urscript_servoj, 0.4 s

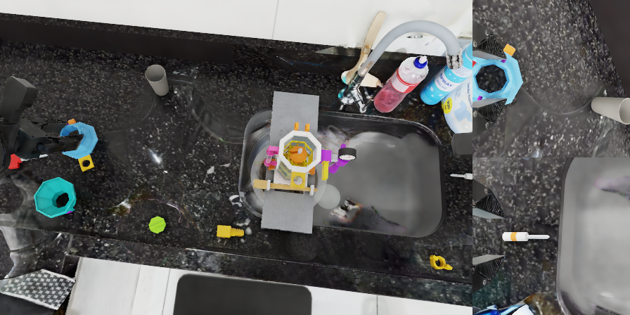R joints -42 -55 51 -66 35 5 74, 461 -530 62, 1 -25 -97, 100 5 -1, 48. L joints -9 81 -32 -90 57 27 -22, 431 486 87, 45 -23 -86, -48 -88 -2, 50. Camera 160 48 884, 31 4 -95, 12 -99 0
servoj([-0.7416, -0.9663, 0.8942, -1.1457, 0.6045, 0.0804, 1.2833]) # right
rq_move(137) # right
servoj([-0.1601, 1.4155, -0.5640, -1.5759, 1.0012, 0.4633, -0.3777]) # left
rq_move(130) # left

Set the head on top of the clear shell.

rq_move(136) # right
servoj([-0.1524, 1.4712, -0.5423, -1.7885, 1.0918, 0.5468, -0.2553]) # left
rq_move(169) # left
